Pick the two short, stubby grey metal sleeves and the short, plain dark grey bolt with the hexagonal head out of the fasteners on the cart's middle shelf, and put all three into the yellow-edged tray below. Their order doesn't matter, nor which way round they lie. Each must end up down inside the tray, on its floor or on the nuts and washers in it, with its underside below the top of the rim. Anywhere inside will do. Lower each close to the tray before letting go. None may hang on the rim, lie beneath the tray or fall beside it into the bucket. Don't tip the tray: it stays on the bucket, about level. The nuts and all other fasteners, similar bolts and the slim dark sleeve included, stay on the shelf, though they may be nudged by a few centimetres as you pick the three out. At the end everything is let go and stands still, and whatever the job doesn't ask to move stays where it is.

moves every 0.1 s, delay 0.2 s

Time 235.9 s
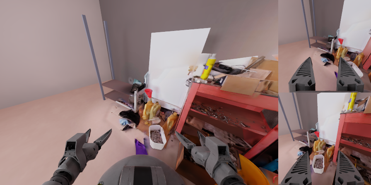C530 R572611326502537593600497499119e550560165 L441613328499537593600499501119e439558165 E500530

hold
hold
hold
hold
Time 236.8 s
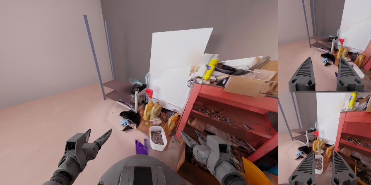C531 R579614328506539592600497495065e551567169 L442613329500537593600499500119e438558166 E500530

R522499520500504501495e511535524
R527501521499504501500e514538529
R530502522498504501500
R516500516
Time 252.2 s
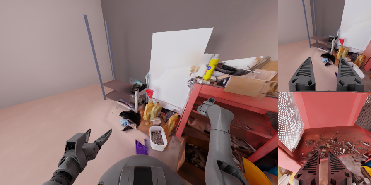C531 R652627389559558557569500428036e567602274 L442613329500537593600499500119e438558166 E500530

hold
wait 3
R504502504
R509504508
R512503509500501499500
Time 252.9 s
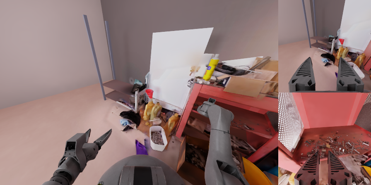C531 R652628389559558556569500428036e567602274 L442613329500537593600499500119e438558166 E500530

R512502508
R506501507
R504501506
R503502505
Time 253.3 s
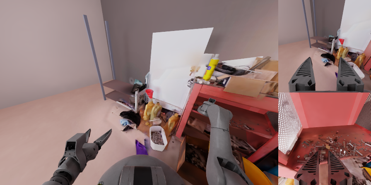C531 R657630391560558556568499427036e569601276 L442613329500537593600499500119e438558166 E500530

R502501504
R501501504
R502502504
R502502503
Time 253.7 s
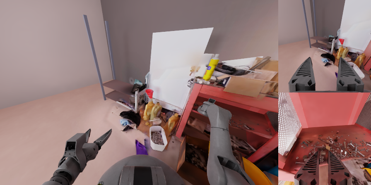C531 R658631392560558556568500427036e570600276 L442613329500537593600499500119e438558166 E500530

R502502503
R502503504
R502502504
R501500503500500500475
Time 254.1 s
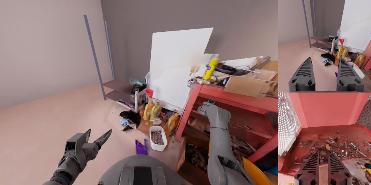C531 R659633393560558556568500427036e570600276 L442613329500537593600499500119e438558166 E500530

R500498502500500500475
R499498501500500500490
R499499500500500500491
R500500500500500499491
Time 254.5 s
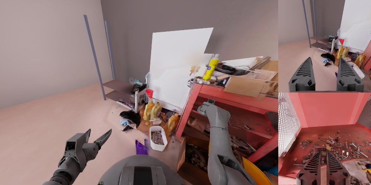C531 R659633394559558556568500427021e571600277 L442613329500537593600499500119e438558166 E500530

hold
hold
R501501498
hold
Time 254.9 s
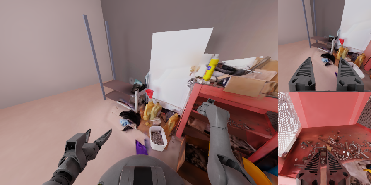C531 R659633394560558556569500427021e571600277 L442613329500537593600499500119e438558166 E500530

hold
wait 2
R497492496
R494484492
R490487480
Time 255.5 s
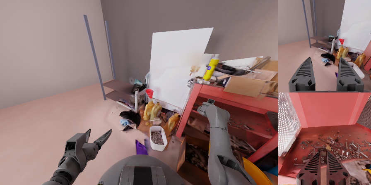C531 R659631393561557556568499427021e570601276 L442613329500537593600499500119e438558166 E500530

R489492470
R492500478
R492503477
R492502469
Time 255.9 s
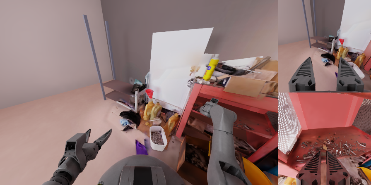C531 R656626385561557556568499427021e568603271 L442613329500537593600499500119e438558166 E500530

R491503463
R493505475
R498512477499497502490
R502517472500495502490
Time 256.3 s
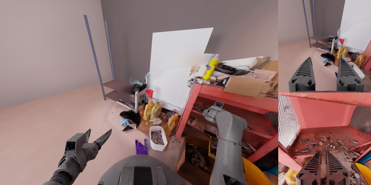C531 R654625373561557556568499427021e566606262 L442613329500537593600499500119e438558166 E500530

R505519468499495501490
R509524472499494501490
R511527476499492501490e530502450
R514529476499492500490e532498448
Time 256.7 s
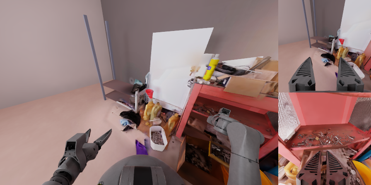C531 R656632363556558560573500432021e570608249 L442613329500537593600499500119e438558166 E500530

R512521482498495500490
R510521483498494501490
R511524482500492501490
R515529476499492500490
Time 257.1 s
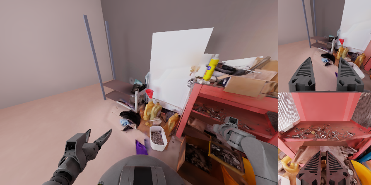C531 R661640356549558564579500439021e579607233 L442613329500537593600499500119e438558166 E500530

R512521481499495500490
R513520482499495500490
R515523480499494500490
R518527475498493500490
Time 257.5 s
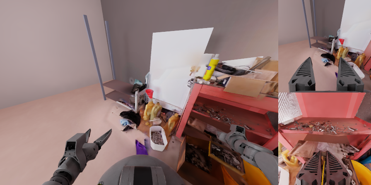C531 R665649349543559569585500447021e585604221 L442613329500537593600499500119e438558166 E500530

R512519483499495500490
R513518482499495500490
R514522481500493501490
R519526476499493500490
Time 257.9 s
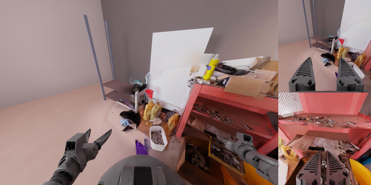C531 R669658342536560572589500455021e589600214 L442613329500537593600499500119e438558166 E500530

R514518483499496500490
R512519486499497500490
R512524487500495500490
R509523488500496500490
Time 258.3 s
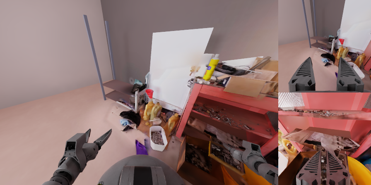C531 R675666335531560574592500462021e593598211 L442613329500537593600499500119e438558166 E500530

R506519493
R503518498
R503516501
R502512502
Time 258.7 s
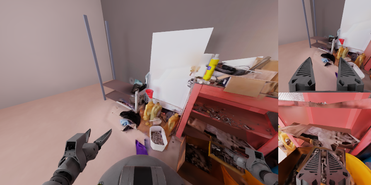C531 R678676330528561574594499465021e594598212 L442613329500537593600499500119e438558166 E500530

R501508503
R500506503
R500505503
R500504503
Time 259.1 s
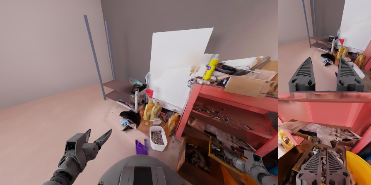C531 R679681330528561574594499465021e593599215 L442613329500537593600499500119e438558166 E500530

R500504503
R500504503
R500504503
R500503504
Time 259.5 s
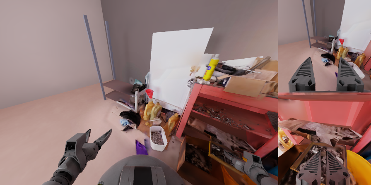C531 R679683329528561574594499465021e593599216 L442613329500537593600499500119e438558166 E500530

R499501504501500501514
R499499504501500501511
R499498503500500501508
R499498503
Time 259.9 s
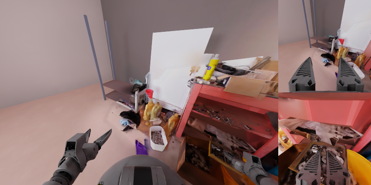C531 R679684330528561574594499465029e593600217 L442613329500537593600499500119e438558166 E500530

R499498503
hold
hold
hold
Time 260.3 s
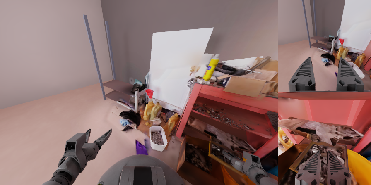C531 R679684330528561574594499465029e593600217 L442613329500537593600499500119e438558166 E500530

hold
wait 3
R499490500
R498479500
R494468501501498499493
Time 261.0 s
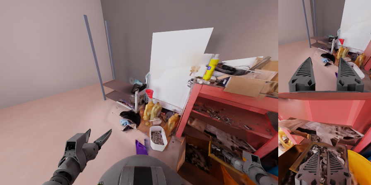C531 R679682332528560575594500465029e594599216 L442613329500537593600499500119e438558166 E500530

R490461503501496499493
R484459513503492499500
R478460523504489499500
R476459529505488499500
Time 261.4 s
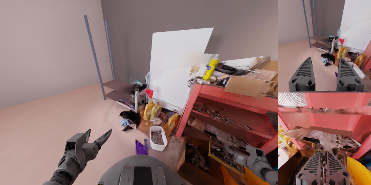C531 R675665336524557579596501470022e596596212 L442613329500537593600499500119e438558166 E500530

R477458530506487499500
R477458530506487498500
R477456532507488498500
R477455535507488499500
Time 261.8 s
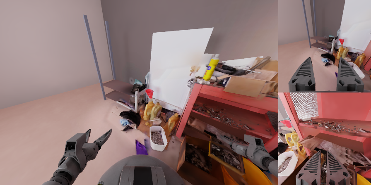C531 R666649348510550586599501488022e601594213 L442613329500537593600499500119e438558166 E500530

R479455537507488499500
R487464536505491498500
R492475534503495499500
R492480533502496500500
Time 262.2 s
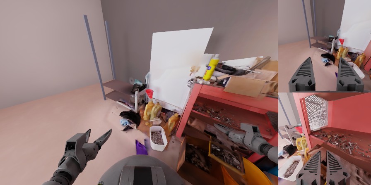C531 R658632362497543590600500503022e606592219 L442613329500537593600499500119e438558166 E500530

R494487523501497500500
R495493525
R494499532
R497497536500499500500
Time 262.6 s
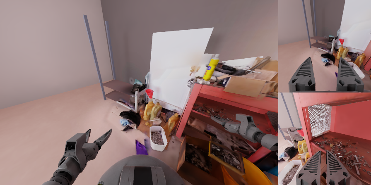C531 R656627373494541591600500507022e610591228 L442613329501537593600499500119e438558166 E500530

R499497537
R500498538
R500498537
R501498538
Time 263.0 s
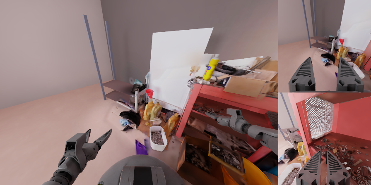C531 R654628387492541591600501508022e611591240 L442613329500537593600499500119e438558166 E500530

R500499538
R502496532
R502494528
R501497525
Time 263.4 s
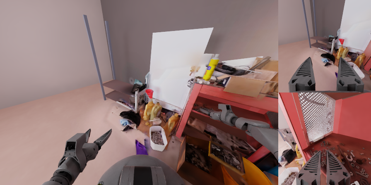C531 R653628401492542591600501508022e611590254 L442613329500537593600499500119e438558166 E500530

R500497522
R499498518
R498500513
R498501511
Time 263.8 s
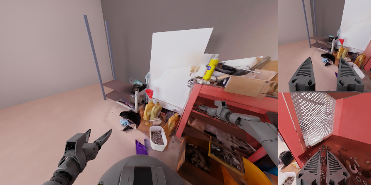C531 R653628409493541591600501507022e610588262 L442613329500537593600499500119e438558166 E500530

R498502509
R498501508
R498501506
R498502506
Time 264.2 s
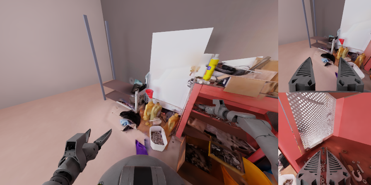C531 R653628413493541591600501507022e609587267 L442613329500537593600499500119e438558166 E500530

R498503506
R498503506
R498502504
R498502502
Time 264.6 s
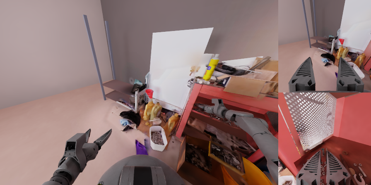C531 R653628415493541591600501507022e608587269 L442613329500537593600499500119e438558166 E500530

R498503500
R498504499
R498504499
R498504499
R498503499
R499503499
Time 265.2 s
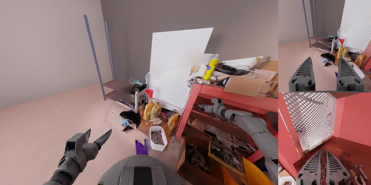C531 R653627416493541591600500507022e608586270 L442613329500537593600499500119e438558166 E500530

R500503499
R500502499
hold
hold
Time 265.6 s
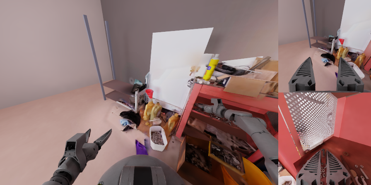C531 R653628416493541591600500508022e608586271 L442613329500537593600499500119e438558166 E500530

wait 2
R500502506
R499503512
R498498516
R498496516
R499498513
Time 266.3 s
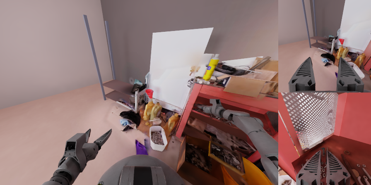C531 R652631418493542590600500508022e606586274 L442613329500537593600499500119e438558166 E500530

R499499510
R499498507
R499498506
R499499506
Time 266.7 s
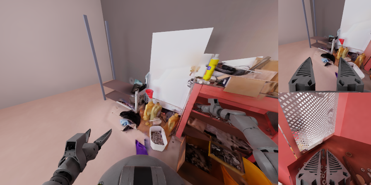C531 R652632421493542591600500507022e605584278 L442613329500537593600499500119e438558166 E500530

R499499506
R499499506
R499500506
R498501505
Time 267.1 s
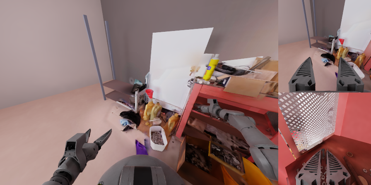C531 R652634422493542591600500508022e604583280 L442613329500537593600499500119e438558166 E500530

R498500503501500500478
R498500502500500500478
R500500501500500500491
R500500500500500500491
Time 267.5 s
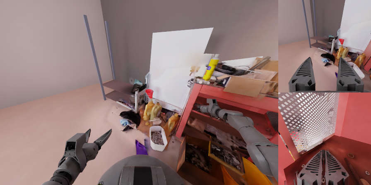C531 R652634423493541591600500508010e603583282 L442613329500537593600499500119e438558166 E500530

R500500501500500500491
hold
hold
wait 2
R500492495
